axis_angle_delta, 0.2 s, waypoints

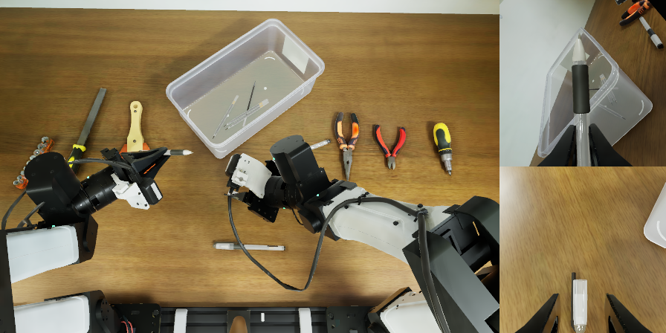R 254 8 51, 24 68 -70, 94 -34 0, 31. L 291 153 141, 61 -78 -15, -58 -31 -76, 9. Camera 39 -1 747, 36 -1 -93, 1 -100 1

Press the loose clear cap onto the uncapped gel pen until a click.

right position: -0.9 -0.7 -1.0; rotation: -0.69 0.58 0.44 1.7; gripper: 3.2
left position: 0.0 0.0 0.0; gripper: 0.0
